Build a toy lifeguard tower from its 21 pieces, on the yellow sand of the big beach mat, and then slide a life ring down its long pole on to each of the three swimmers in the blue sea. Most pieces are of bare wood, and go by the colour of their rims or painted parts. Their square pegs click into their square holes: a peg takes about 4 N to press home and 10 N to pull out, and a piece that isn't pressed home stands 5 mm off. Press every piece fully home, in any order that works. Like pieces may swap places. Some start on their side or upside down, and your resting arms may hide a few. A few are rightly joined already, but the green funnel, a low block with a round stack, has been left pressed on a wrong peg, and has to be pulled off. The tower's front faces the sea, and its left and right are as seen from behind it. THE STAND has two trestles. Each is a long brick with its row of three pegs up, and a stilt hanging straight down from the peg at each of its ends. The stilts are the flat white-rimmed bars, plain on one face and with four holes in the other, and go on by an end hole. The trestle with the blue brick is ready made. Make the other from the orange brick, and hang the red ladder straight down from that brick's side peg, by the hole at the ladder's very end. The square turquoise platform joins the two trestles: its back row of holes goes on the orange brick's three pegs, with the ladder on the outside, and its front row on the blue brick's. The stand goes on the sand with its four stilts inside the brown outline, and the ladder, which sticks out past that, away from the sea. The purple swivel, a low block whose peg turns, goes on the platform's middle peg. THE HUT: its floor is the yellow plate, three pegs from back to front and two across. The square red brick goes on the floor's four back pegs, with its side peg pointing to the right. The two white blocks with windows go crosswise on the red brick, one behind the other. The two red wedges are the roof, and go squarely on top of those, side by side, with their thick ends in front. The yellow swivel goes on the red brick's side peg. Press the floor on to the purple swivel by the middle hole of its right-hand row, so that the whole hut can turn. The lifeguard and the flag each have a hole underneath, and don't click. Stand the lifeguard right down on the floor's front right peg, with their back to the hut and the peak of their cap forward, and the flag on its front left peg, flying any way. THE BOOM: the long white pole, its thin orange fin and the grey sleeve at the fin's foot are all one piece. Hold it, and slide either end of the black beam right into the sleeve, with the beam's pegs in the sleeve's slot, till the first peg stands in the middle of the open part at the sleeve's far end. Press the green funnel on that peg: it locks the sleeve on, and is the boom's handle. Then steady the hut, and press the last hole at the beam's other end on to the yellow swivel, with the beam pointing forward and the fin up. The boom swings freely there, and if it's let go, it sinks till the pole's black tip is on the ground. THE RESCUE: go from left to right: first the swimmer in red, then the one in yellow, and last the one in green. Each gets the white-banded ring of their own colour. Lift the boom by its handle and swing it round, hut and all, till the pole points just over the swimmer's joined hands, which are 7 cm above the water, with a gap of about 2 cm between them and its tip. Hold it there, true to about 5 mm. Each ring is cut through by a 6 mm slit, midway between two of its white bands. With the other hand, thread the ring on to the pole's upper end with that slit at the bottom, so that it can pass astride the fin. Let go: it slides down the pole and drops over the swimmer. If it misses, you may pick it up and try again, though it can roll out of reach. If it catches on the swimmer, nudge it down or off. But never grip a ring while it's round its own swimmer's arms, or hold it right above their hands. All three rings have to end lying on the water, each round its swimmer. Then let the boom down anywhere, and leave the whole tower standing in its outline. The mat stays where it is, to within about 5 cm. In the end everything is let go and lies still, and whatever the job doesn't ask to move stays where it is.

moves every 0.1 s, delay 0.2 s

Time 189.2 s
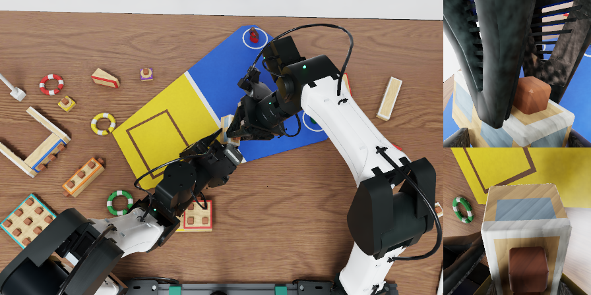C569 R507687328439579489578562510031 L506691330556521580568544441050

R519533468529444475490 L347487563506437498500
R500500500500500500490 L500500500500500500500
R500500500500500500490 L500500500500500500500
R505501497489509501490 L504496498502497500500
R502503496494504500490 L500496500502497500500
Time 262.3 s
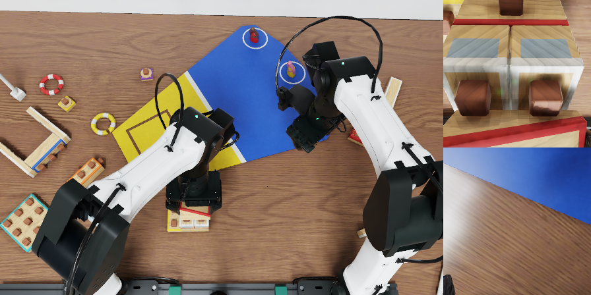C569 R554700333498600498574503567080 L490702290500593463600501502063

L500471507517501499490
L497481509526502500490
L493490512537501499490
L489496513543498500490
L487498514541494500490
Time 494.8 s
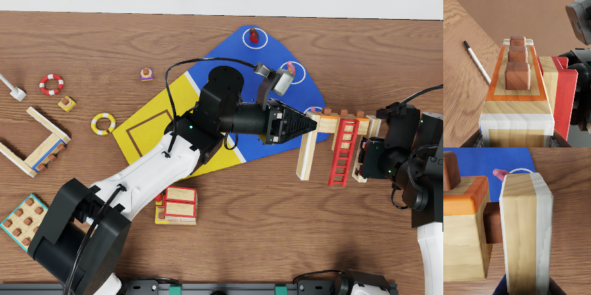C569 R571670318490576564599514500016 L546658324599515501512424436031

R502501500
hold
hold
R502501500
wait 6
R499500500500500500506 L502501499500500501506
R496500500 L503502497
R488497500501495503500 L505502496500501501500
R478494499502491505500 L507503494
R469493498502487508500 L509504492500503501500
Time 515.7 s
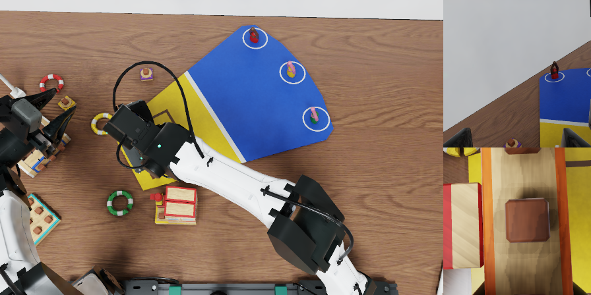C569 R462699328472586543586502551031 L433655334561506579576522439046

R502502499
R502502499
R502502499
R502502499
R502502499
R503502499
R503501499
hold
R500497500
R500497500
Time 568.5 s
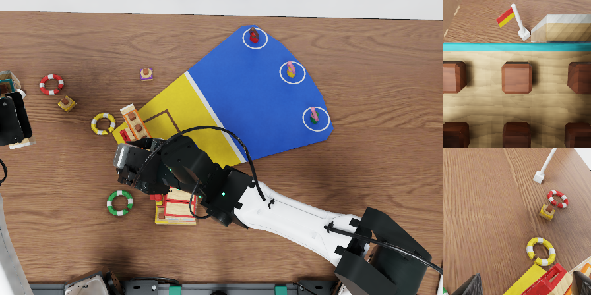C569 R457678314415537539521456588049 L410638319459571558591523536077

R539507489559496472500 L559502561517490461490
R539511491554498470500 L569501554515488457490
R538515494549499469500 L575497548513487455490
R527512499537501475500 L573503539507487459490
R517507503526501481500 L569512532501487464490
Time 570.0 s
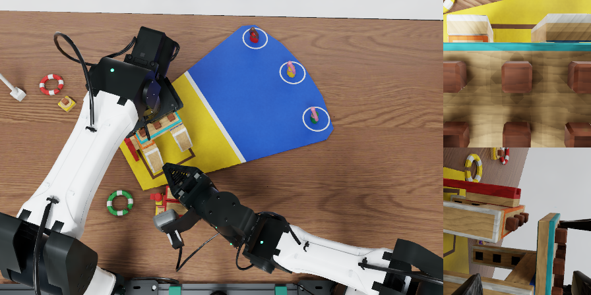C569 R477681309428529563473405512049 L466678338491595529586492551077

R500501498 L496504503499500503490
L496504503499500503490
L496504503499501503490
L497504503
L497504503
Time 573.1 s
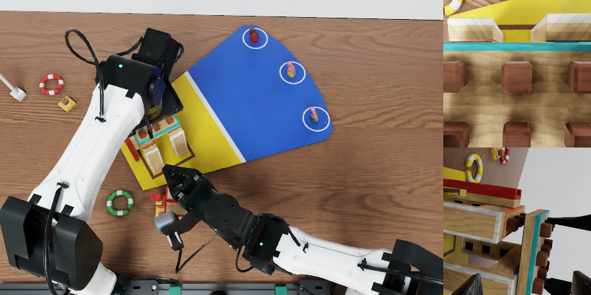C569 R477681308428528564472405512049 L465682339487596526586498551077

L499502501
L499502501
L499502501
L499502501
L499502501
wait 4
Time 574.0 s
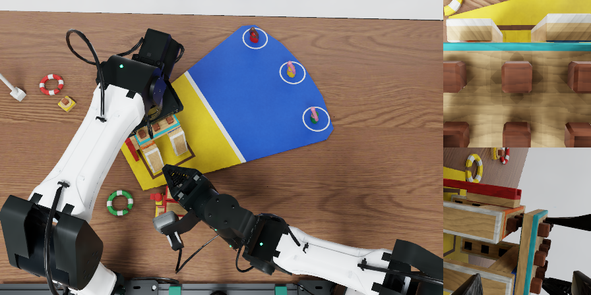C569 R477681308428528564472405512049 L465682339487596526586498551077

L500506500498500501490
L500512501496500501490
L500516501495500501490
L501517501494500501490
L503521496492500499490
L506529491489500497490
L509539486486499495490
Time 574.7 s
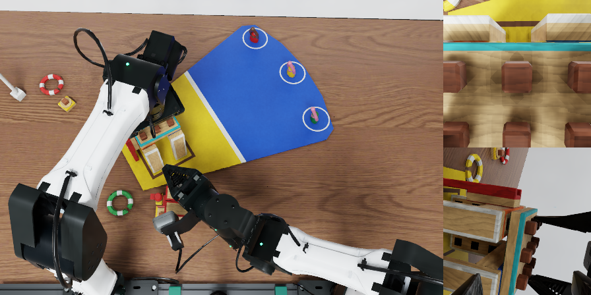C569 R477681308428528564472405512049 L465686339485596522586502551077

L511549481482499494490
L510546481482499494490
L510544481483499494490
L510543482483499494490
L510543482483499494490
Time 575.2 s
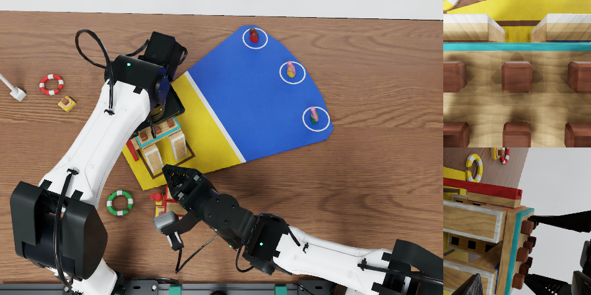C569 R477681308428528564472405512049 L465688339485597521586502551077

L508532487488500496490
L505521492492500497490
L505522491492500497490
L505523491491500497490
L505523491491500497490
L505523491491500497490
L505523491491500497490
L505523491491500497490
L505523491491500497490
L505523491491500497490
L504516494494500498490
L502510496496500499490
L501505498498500499515
L500501499500500499515
L501501499500500499514
hold
L503496495498501500500
L506492493
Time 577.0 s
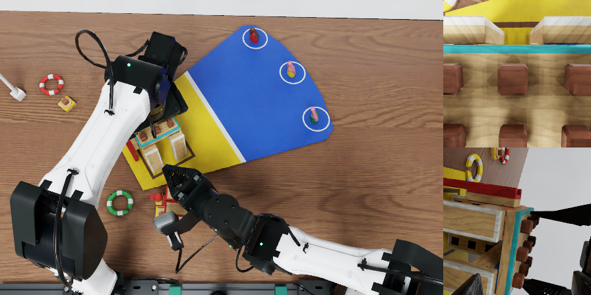C569 R477681308428528564472405512049 L465688340485596522586502551091

L507481492
L508470495
L506474515500503498500
L501484532498505498500
L496503552497512498500
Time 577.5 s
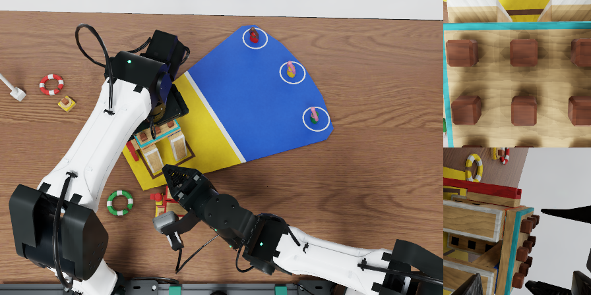C569 R477681308428528564472405512049 L466683337484597518587505549091

L489515563496517497500
L484526566498520497500
L483534565500522496500
L483545557500522496468
L482551552500522496468
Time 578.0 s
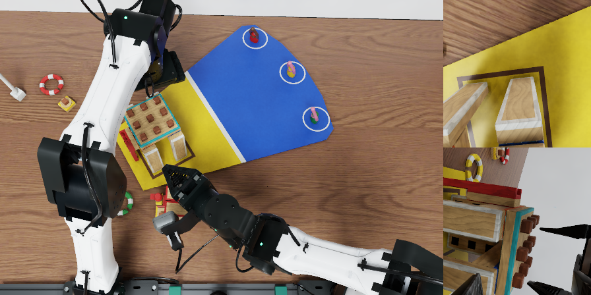C569 R477681308428528564472405512049 L463688361487597519593505537091

L484547538499519497484
L487538529500516497500
L494522519502511497500
L499510514503507497500
L501501510504504497500
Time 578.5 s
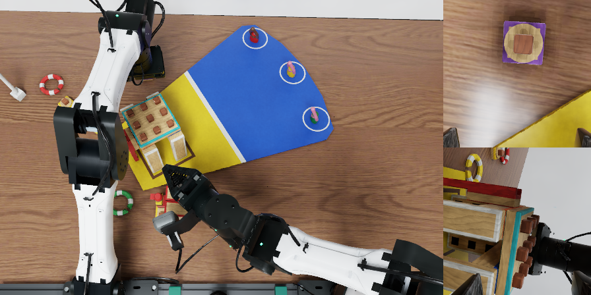C569 R477681308428528564472405512049 L455709378492598520598505517060

L502501508503502497500
L501502504501501497500
L501503500499501497500
L501503500499501497500
L501503500499501497500
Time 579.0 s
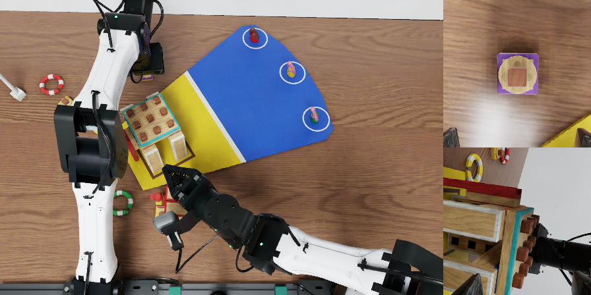C569 R477681308428528564472405511049 L455710383493596526599504512060

L501503500499500497500
L501503500499500496500
L501503500499500496500
L501503500499500496500
L501503500499500497500
L501503500499500497500
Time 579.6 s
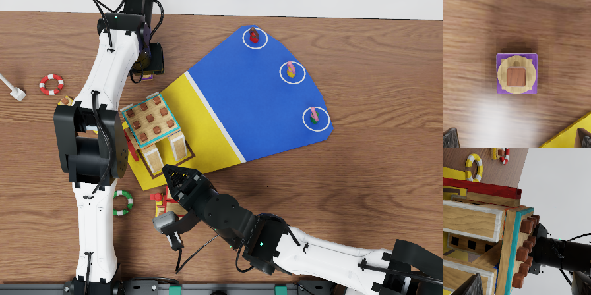C569 R477681308428528564472405511049 L455710382493596526599504512060

L501503500
L501502500
L501503500
L501503500
L500503500
L500502500
L500502500
L500502500
L501502500
L501503500
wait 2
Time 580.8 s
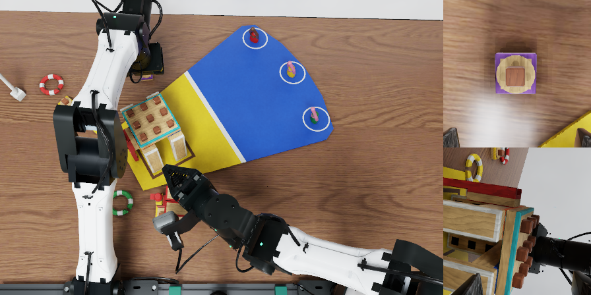C569 R477681308428528564472405511049 L455710382494597525599503512060

hold
L500504501
L499508503
L498515505
L498521508
L498525507
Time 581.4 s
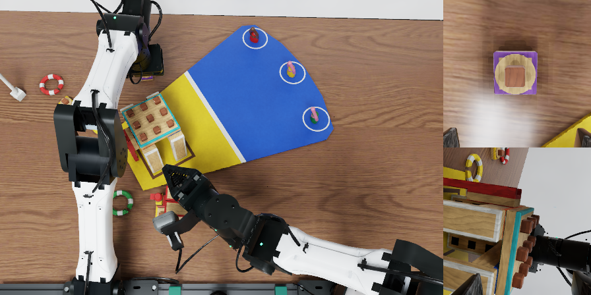C569 R477681308428528564472405511049 L455712383495597525599502512060

L498528505
L499525503
L499523500
L499517498
L500512498
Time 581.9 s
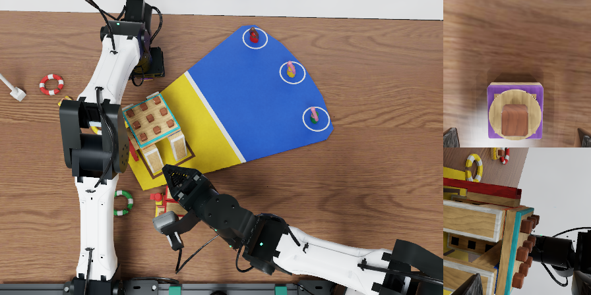C569 R477681308428528564472405511049 L454720387495596526599501512060

L500508497
L500507497
L500507497
L500507497
L500507497
L500507497
L500506497
L500506497
L500506497
L500506497
L500505497
L500505497
L500505497
L500505497
L500505497
L500505497
L500504498
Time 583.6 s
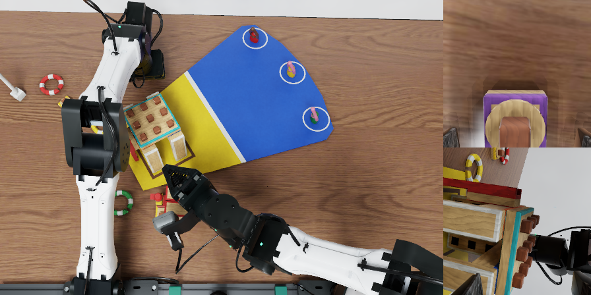C569 R477681308428528564472405511049 L454723387495597526599501512060

L500502499
hold
hold
hold
L500500500500500500460
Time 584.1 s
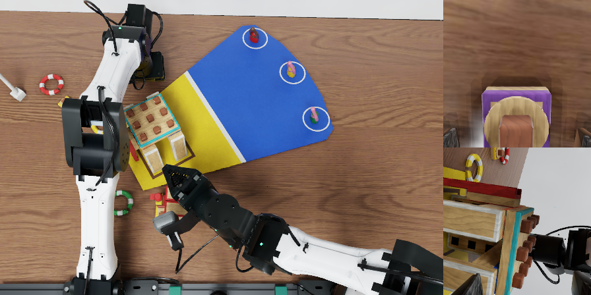C569 R477681308428528564472405511049 L454724386496597525599501512060

L500500500500500500460
L500500500500500500461
L500500500500500500470
L500500500500500500470
L500500500500500500470
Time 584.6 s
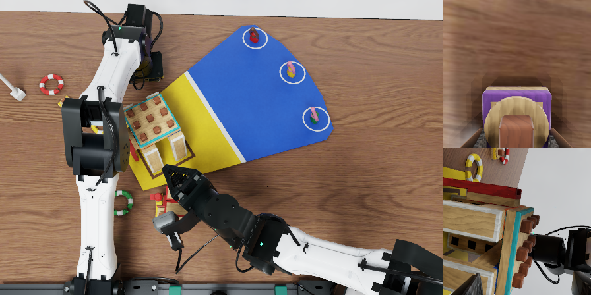C569 R477681308428528564472405511049 L454724386496597525599501512030

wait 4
L501494500
L502489500
L502465501502501500490
L502441502505503500490
L505425497507510500490
L508415488507518500490
L513400476509528500490
L517390470512535500490
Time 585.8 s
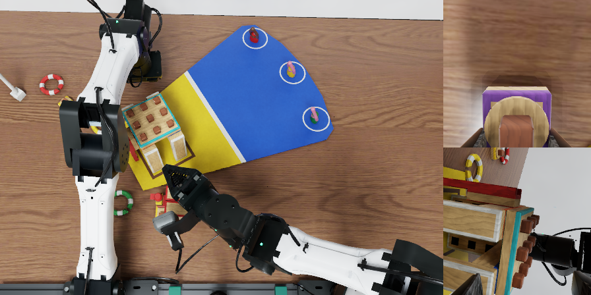C569 R477681308428528564472405511049 L454717381496598518600503507030

L518395456513541501490
L519407446512545501490
L520428434511549503490
L521442429512552503490
L520460428513552503490
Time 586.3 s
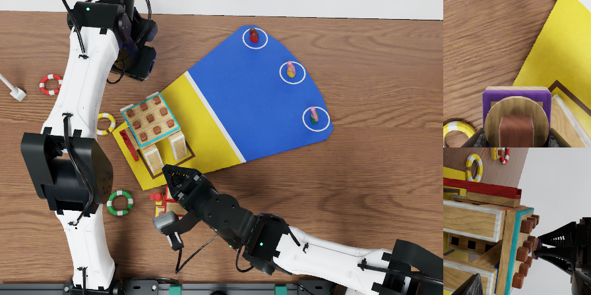C569 R477681308428528564472405511049 L457685364506597525593503464030

L520471432514550503490
L517485452510539502490
L513494471506529501490
L510509490499518500490
L508519498495510499490
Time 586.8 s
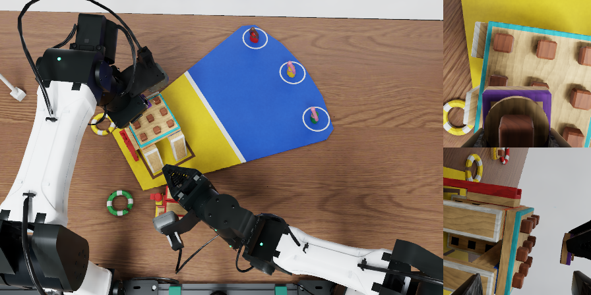C569 R477681308428528564472405511049 L460676338519595527560510421030

L507514501495505499490
L506510500496503499490
L506500499
L505495498
L505495498
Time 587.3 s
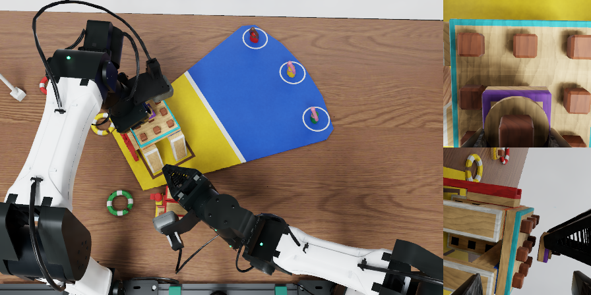C569 R477681308428528564472405511049 L461682337520596519552506415030

L505495499
L506495498
L506495498
L505495498
L505495498
L505495498
L506495498
L506495498
L504495499
L504495499
L504495499
L504495499
L503495499
L503495499
L503495499
L503495499
L503495499
L503495499
L502495499
L502495499
L502495500
L502495500
L502499500501501499490
L503502499499502498490
L503502499
L502502499
L501502500
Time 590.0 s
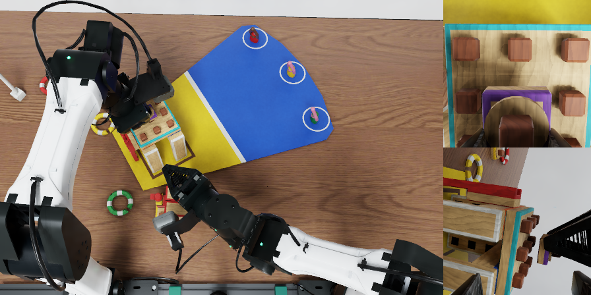C569 R477681308428528564472405511049 L462682337522596519551505414030

L500503500
L500503500
L500502499
L501502499
L500502499
L500502500
L500502500
L500502500
L500502500
L500502499
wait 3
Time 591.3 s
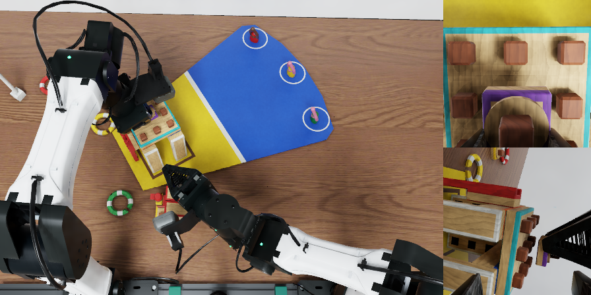C569 R477681308428528564472405511049 L463682336523596518550504413030

L500506500498500500508
L499510501497500500500
L499515501495500500500
L500516501495500500500
L499518498494500502500
L498520495494500503500
L495525493492499505500
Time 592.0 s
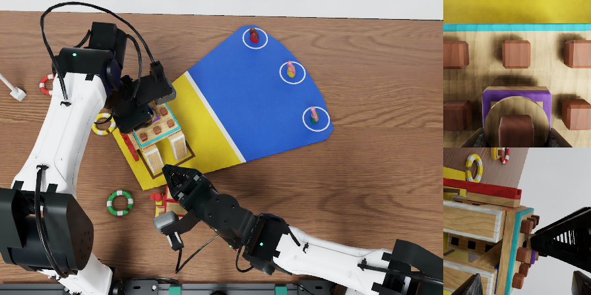C569 R477681308428528564472405511049 L463686337523596513550500413031

L492530490490499506500
L492527491491499506500
L493527491491499506500
L493526491491499506500
L493526491491499506500
L495519493494499505500
L497512496497499503500
L497513496497499503500
L496513495496499504500
L496513495496499504500
L496513496496499504500
L496513496496499504500
L496513496496499504500
L496513496497499504500
L496513496497499504500
L494510495497499503490
L492506495497498501490
L493504497498498501514
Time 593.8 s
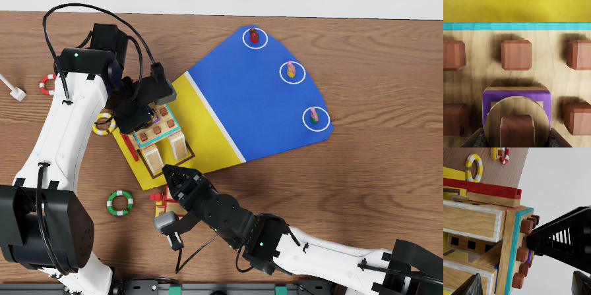C569 R477681308428528564472405511049 L463687337523597512550499413031

L494501498498499500507
L494501498
L495499500
L495495500
L494491500
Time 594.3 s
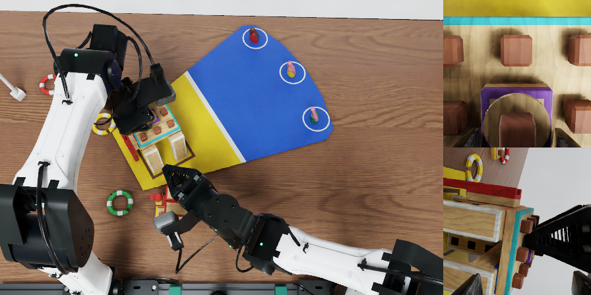C569 R477681308428528564472405511049 L462688336523597512550499413038

L493480499
L493470500502500500500
L494466503504501500500
L496467506507501500500
L497476508507500500500
